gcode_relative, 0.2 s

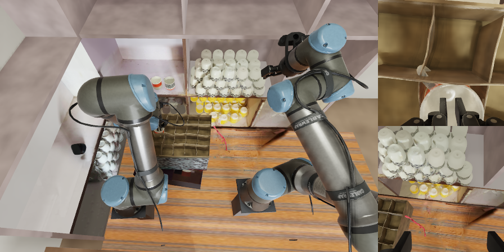R 378 -357 419, 48 1 -88, 3 -100 1, 88. L 450 194 -84, 0 0 -100, 0 -100 0, 14. Camera -199 0 1020, 51 0 -86, -4 -100 -2

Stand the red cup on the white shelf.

T2 G91 G1 X0.0 Y-0.4 Z-1.4 A0.1 B-0.4 C0.0 S50.2
